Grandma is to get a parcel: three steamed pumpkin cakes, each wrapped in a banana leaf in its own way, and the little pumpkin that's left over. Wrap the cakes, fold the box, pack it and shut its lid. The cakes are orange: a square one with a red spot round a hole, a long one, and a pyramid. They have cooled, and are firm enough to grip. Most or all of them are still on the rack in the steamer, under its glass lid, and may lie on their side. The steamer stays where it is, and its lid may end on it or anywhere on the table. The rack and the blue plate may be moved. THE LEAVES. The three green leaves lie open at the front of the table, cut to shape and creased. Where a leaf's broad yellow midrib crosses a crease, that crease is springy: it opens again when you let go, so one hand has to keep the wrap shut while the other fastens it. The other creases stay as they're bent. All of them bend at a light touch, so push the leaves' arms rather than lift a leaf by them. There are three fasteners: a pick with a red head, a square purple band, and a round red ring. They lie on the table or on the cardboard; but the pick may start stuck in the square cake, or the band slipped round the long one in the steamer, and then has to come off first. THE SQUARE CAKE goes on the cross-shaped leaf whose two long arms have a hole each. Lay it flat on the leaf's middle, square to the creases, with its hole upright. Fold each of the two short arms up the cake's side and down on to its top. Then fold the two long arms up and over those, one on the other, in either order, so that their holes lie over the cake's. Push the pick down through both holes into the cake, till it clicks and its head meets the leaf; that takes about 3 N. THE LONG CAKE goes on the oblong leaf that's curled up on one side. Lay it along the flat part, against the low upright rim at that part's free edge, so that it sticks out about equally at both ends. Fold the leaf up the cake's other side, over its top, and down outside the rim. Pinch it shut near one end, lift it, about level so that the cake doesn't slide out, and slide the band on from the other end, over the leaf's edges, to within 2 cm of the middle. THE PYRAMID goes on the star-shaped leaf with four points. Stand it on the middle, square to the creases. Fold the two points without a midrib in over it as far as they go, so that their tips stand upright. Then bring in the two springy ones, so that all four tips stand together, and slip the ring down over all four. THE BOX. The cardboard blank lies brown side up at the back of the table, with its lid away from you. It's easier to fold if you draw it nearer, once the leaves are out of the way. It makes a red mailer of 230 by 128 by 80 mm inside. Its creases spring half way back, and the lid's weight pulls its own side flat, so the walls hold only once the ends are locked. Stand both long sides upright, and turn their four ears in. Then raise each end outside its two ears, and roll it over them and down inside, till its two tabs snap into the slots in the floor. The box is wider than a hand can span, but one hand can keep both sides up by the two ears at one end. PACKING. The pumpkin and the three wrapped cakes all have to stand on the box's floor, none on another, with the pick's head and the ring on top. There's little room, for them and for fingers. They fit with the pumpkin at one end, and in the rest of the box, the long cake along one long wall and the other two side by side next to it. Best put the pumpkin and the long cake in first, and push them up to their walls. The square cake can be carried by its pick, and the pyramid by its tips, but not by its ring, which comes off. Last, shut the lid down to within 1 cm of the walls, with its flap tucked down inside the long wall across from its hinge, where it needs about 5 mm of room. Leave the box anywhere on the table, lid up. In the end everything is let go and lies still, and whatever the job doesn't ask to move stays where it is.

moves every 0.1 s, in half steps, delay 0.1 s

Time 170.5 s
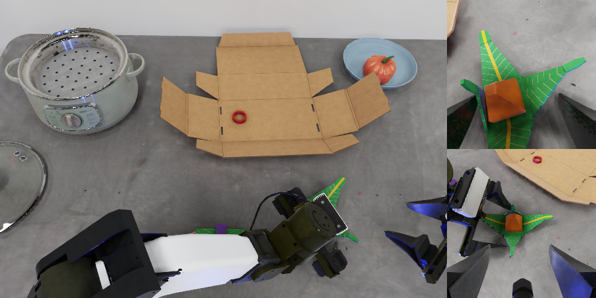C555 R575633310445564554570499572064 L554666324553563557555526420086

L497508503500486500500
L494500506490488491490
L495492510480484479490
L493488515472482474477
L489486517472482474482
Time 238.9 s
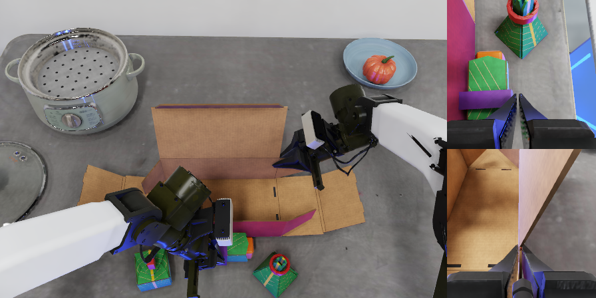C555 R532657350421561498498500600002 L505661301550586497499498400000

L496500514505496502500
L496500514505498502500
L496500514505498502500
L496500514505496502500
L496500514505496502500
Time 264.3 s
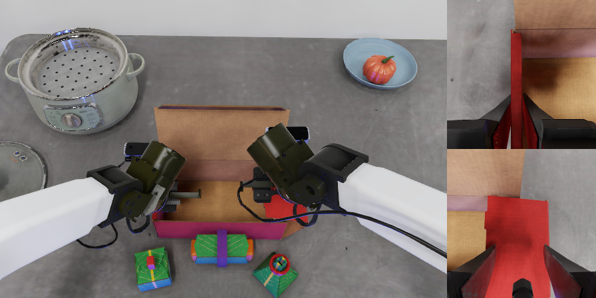C555 R534647332504588547600495500052 L474662335499588547600501501009

R513504502499500492500
R511504500500500494500
R509502501
R509504501
R511504500
R511504500
R509504501
R509504501
R509502501
R509504501
R509504501
R509504501
R509504501
R509504501
R508502499
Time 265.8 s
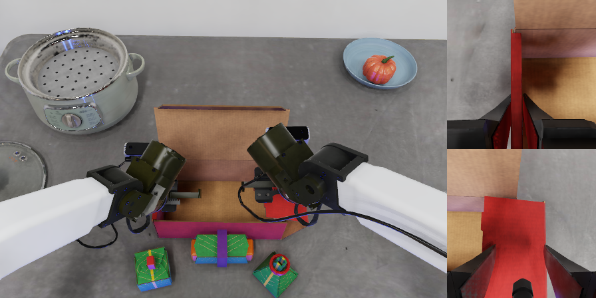C555 R535647333506588547600493500052 L474662335499588547600501501008

R506502500
R504502499
R504502499
R504502499
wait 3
R510508499499500515508
R517514500500500530508
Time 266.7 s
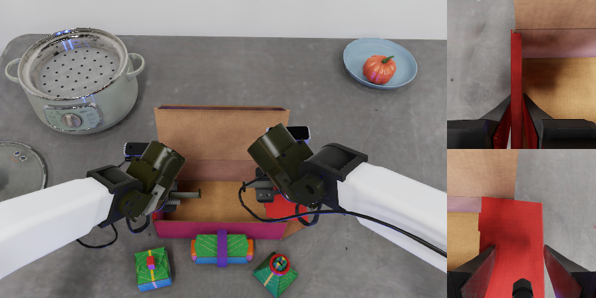C555 R536648333506588547600493500053 L474662335499588547600501501008

R509514501500498542518
R495510504503496545515
R486510503503496545512
R482508504503496545505
R469502502502496535496
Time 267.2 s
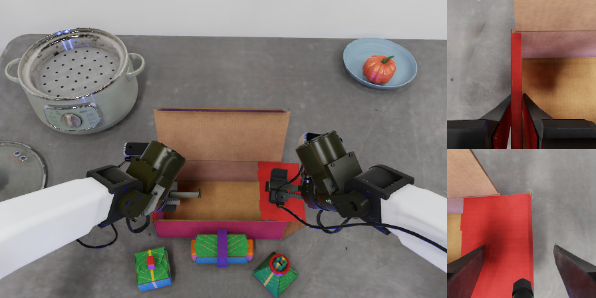C555 R540652332481586547597523498075 L474662335499588547600501501009

R458498502502496525495
R454498501502498506487
R456500503502498493489
R466510501501500478493
R472518499498500471500
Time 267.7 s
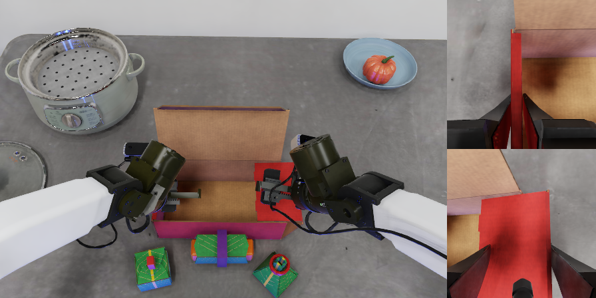C555 R532653333475584548596529500063 L474662335499588547600501501009

R485526499500502468495 L502500499500500500514
R497530499500502468495 L502500499500500500510
R504520499499502479500 L501500502500500500506
R513514500499502485483 L502496506
R514508504502502489484 L503494508
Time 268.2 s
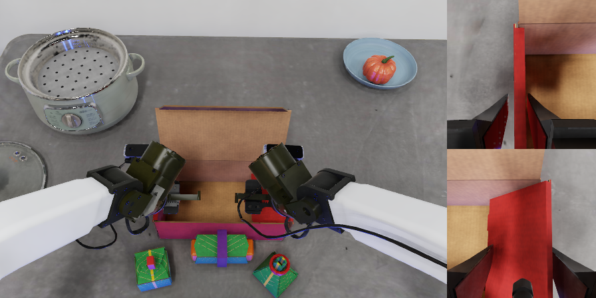C555 R530660332493589546600507501054 L474663334499589545600501500018

R513506506504502488491 L501494508
R508504506503502490500 L501494508
R510502505502502495466 L501494508
R514500504503500497466 L501494508
R514498504502500499480 L499494509
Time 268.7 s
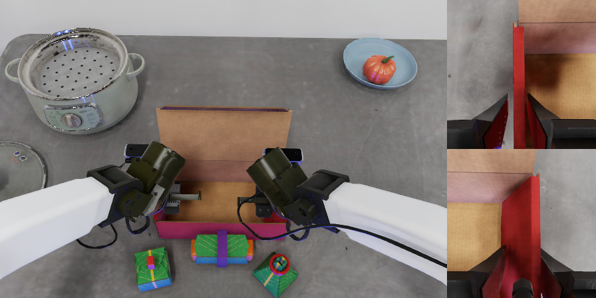C555 R534663332501589546600499499014 L474663334500589545600500500018

R504494505503498503495 L500496506
R501494504503500503487 L499498504
R499494504503500501488 L501498504
R497494503503500501493 L502496506
R497492503503500501493 L502496506
